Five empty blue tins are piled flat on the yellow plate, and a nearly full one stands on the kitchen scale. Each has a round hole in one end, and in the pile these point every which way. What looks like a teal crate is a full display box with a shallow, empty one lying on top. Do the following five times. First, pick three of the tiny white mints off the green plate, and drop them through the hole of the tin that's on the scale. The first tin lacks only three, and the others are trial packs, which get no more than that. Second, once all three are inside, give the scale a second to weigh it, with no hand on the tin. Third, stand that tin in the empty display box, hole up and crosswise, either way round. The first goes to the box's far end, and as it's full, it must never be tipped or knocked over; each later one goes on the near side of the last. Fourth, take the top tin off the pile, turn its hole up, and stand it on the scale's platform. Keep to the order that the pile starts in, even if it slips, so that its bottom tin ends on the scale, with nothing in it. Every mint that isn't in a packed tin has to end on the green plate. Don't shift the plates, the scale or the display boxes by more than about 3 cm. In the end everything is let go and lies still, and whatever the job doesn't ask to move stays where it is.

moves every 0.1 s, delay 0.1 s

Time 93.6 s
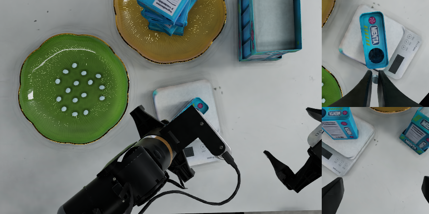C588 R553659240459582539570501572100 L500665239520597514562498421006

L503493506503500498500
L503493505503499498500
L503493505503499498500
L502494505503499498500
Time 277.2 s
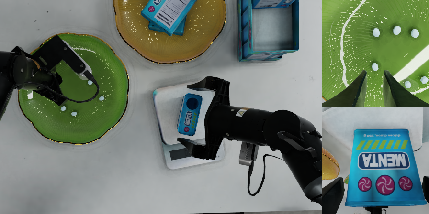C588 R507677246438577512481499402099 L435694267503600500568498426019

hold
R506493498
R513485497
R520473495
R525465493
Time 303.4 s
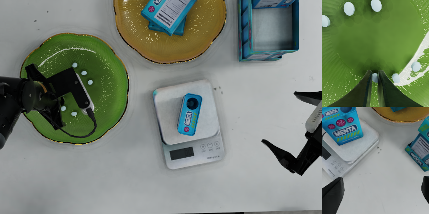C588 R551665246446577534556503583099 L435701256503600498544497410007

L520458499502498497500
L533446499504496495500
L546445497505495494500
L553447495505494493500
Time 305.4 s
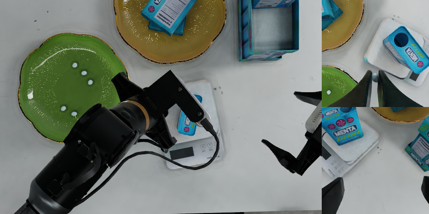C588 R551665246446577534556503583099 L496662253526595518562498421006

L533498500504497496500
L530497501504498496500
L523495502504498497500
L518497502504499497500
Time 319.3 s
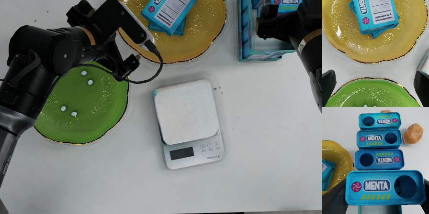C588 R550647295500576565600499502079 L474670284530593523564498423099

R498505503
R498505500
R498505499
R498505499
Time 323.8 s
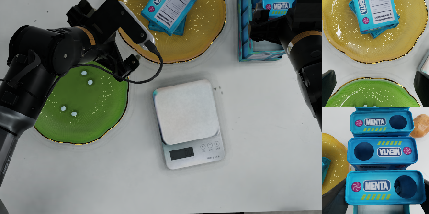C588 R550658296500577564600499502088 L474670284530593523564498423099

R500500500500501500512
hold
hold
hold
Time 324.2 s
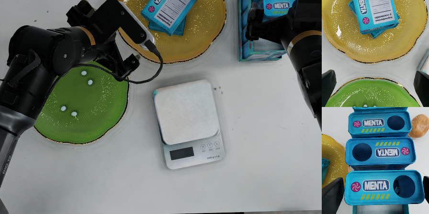C588 R551658296500576564600499501099 L474670284530593523564498423099

R498493493
R498486487
R499478479
R499473473
R499476465 L504501503502498498500
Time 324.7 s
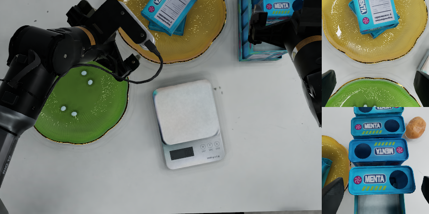C588 R551651292501575566600499500099 L474670284530593523564498423099

R498481459 L509502506505496496500
R498489465 L510501507506495496500
R499494463 L514500510508493494500
R499496459 L518499512510491492500
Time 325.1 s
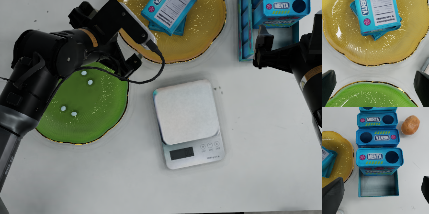C588 R551645279500575566600499501099 L477672285532590529568500427099

R499497457 L519500513511490491500
R500498468 L516498511509492493500
R501498473 L517499512509492492500
R501499476 L518499513510492492500
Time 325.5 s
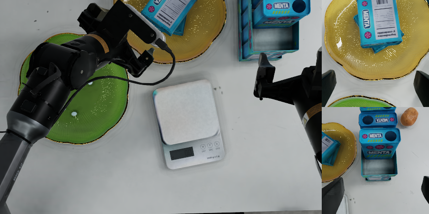C588 R551643269500575566600499501099 L481674288534586538574501432099

R501499476 L518500514510492492500
R501500481 L515500512509493493500
R501501488 L512502511507494495500
R501502493 L509504510505496497500
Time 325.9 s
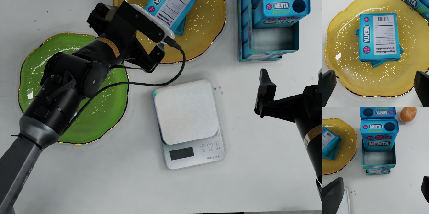C588 R551642264500575566600499501099 L486674291537579549579501439099

R502502495 L508506509504497498500
R502502496 L507506508504497498500
R502502496 L508506508504497498500
R501502497 L508506508504497498500
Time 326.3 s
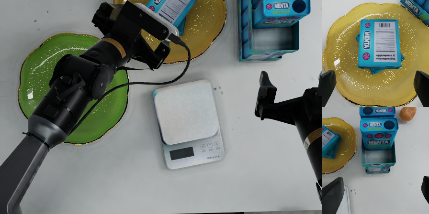C588 R551643263500576565600499501099 L488675293537577552581501441099

R500501498 L506505507503498498500
L504503505
L503502504
L502501503
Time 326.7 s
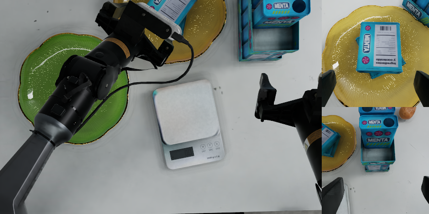C588 R551643263501576565600499501099 L488676294536576554582502442099

L502501503
L502501503
L502501502
L502500501
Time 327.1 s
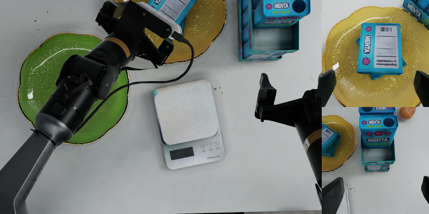C588 R551643263501576565600499501099 L489677295537575555582502442099

hold
hold
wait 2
L505508504500501499500
L509517507500502499500
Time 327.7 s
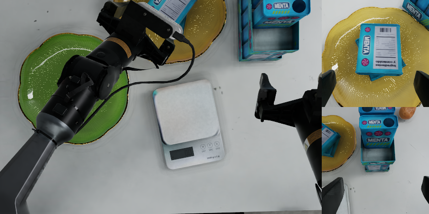C588 R551643263501576565600499501099 L489678295537575554582501443099

L513523511500503498500
L515524513501503498500
L514517514502502498500
L512512514
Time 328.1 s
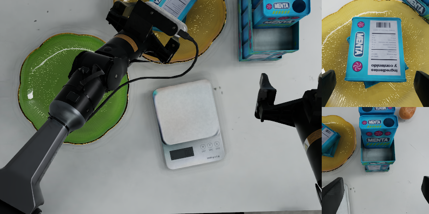C588 R551643263501576565600499501099 L493688298539575552580499441099

L510507512
L509504510
L506501507
L504497505
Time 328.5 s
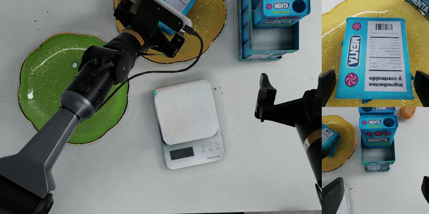C588 R551643263501576565600499501099 L496691301540575553580499440099

L502496503
L501495503
L501495502501501500474
L501495502501501500474
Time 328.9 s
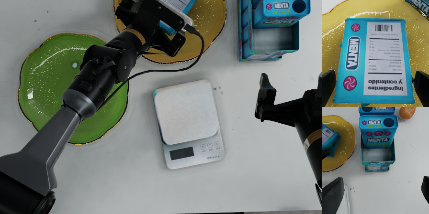C588 R551643263501576565600499501099 L496691301540575553580499440087

L501496502501501500487
L500498501500501500494
L500498500500500500493
L500499500500500500493
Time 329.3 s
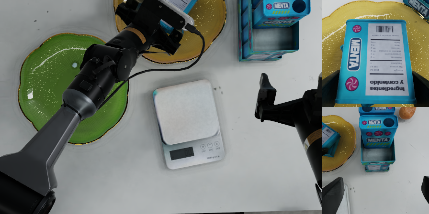C588 R551643263501576565600499501099 L496690302540574554580500440080

L499489499
L498479498
L492467484496497499490
L487456471494493497490
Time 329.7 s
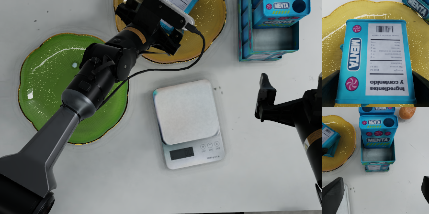C588 R551643263501576565600499501099 L496687300540575552580498440080

L487459464489488495504
L490469462485486495500
L494480464482484495490
L496487466481484495490
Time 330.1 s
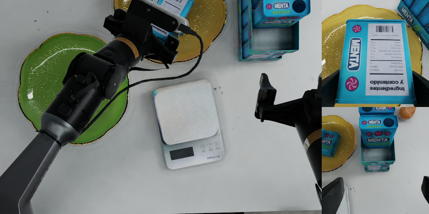C588 R551643263501576565600499501099 L493673288537580546589484457080

L498490470481483494504
L500489473481483494500
L502487476482483493490
L502487477483483494490
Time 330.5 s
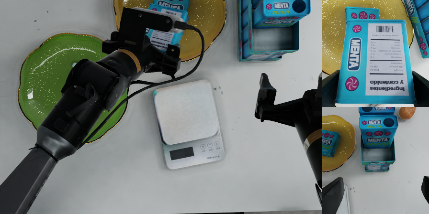C588 R551643263501576565600499501099 L493672280535586537593472477080

L503489477483483493504
L505490477482483493500
L506491478482483493490
L506491478482483493490
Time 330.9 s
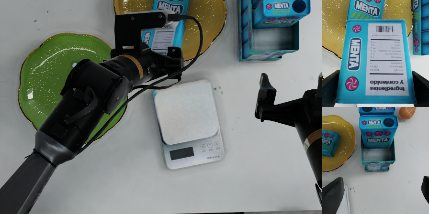C588 R551643263501576565600499501099 L494669273535590527593463502080

L506493479482483493504
L507495479481483493500
L507495479481483493490
L507497479481483493490
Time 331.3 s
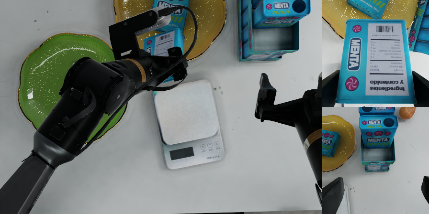C588 R551643263501576565600499501099 L497667267538591517587458528080

L507499480481483493504
L507500480481483493500
L507500481480483494490
L507501481480483494490
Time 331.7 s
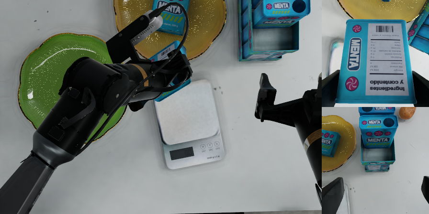C588 R551643263501576565600499501099 L500666261544590507575459551080

L507502481480483494504
L507503482480483494500
L506505482479483494490
L505506481479483494490
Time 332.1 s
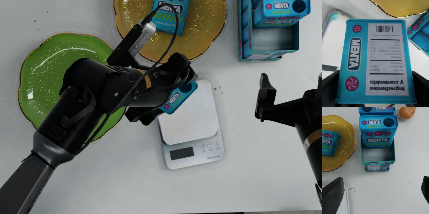C588 R551643263501576565600499501099 L504665256552586498558467574080

L505507481479483494504
L505506482479483494500
L506504485481483494490
L506502488484484494490
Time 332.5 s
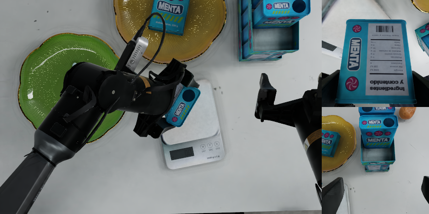C588 R551643263501576565600499501099 L507667250557581489544480588080

L505501490488487495504
L503501492489489496500
L503502493490490496490
L503503493490490496490
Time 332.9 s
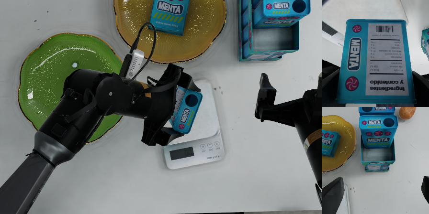C588 R551643263501576565600499501099 L509668247563577487532490594080

L503503493491490497504
L501501495494493498500
L500499497496495499490
L499499498498498499490
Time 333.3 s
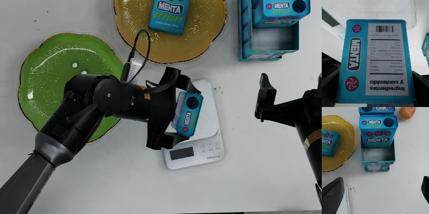C588 R551643263501576565600499501099 L510669246566574487524496597080

L498499498499498499504
L498499498
L498500499499499500490
hold
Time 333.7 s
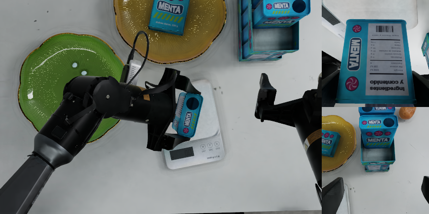C588 R551643263501576565600499501099 L510669246566574487523496597080

L499500500500500500504
hold
L499500499500500500490
hold
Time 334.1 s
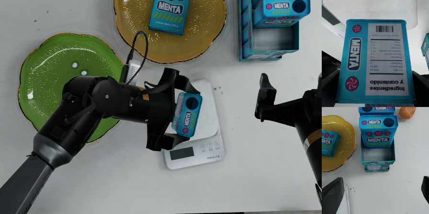C588 R551643263501576565600499501099 L510669246566574487523497597080

L501502499499499500504
L503505498498498499500
L504506498497497499490
L505507497497497499490
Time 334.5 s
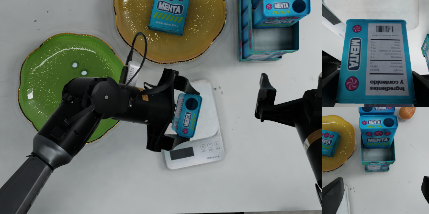C588 R551643263501576565600499501099 L510669245567573487521498598080

L505508497497497499504
L504508497497498500500
L504510497498498500490
L504511496
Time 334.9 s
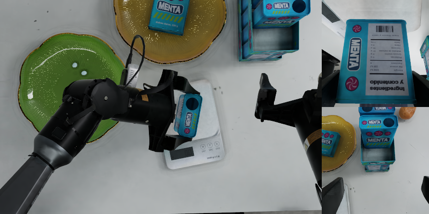C588 R551643263501576565600499501099 L510670245569572488517500599080

L504512496498499500504
L503513497
L503514497499501500490
L502513498
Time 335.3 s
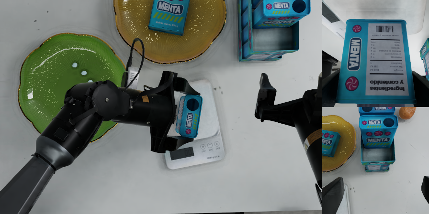C588 R551643263501576565600499501099 L511673245569571489515501599080

L502513498499501501504
L502514498
L502513498499501501490
L502514497
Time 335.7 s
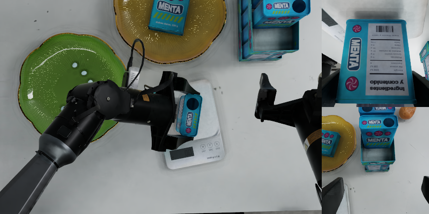C588 R551643263501576565600499501099 L511675246569571490514500599080

L502514497500502501504
L502512497
L501513497499501501490
L501514497
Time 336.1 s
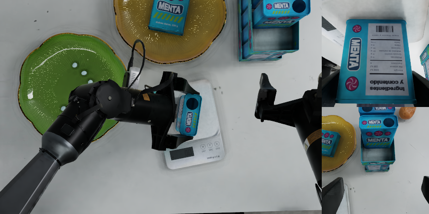C588 R551643263501576565600499501099 L511677246569571490515500599080

L502513497499501501504
L501515497
L500518496499501502490
L500518496
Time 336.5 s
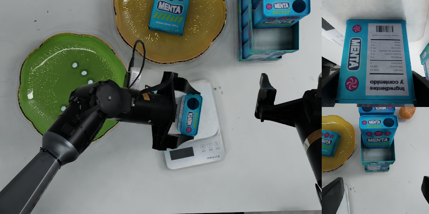C588 R551643263501576565600499501099 L512677246570570490515499599080

L500500500500500500504
hold
L500503499500500500490
L500503500
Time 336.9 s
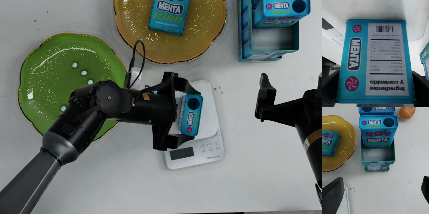C588 R551643263501576565600499501099 L512677246571570490514499599080

L500503499500500501520
L500503499500501501520
L500503499500501501513
L500502499
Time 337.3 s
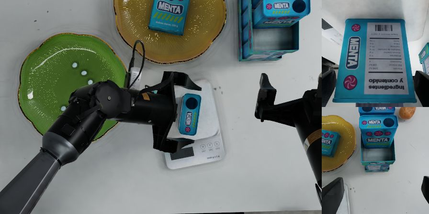C588 R551643263501576565600499501099 L512677246571570491514499599099

L500502499
L500502500
hold
L493494501
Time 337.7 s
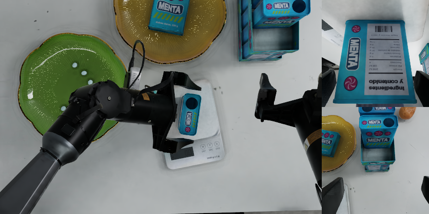C588 R551643263501576565600499501099 L512677246571570491514499599099

L486486503
L479474503
L473464504
L475463503
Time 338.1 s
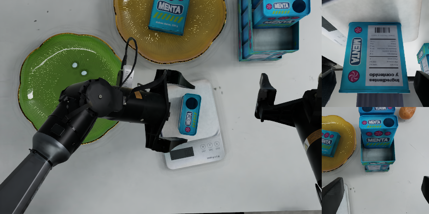C588 R551643263501576565600499501099 L505671247570571491514499599099

L479466502
L488478500
L494488499
L498493498
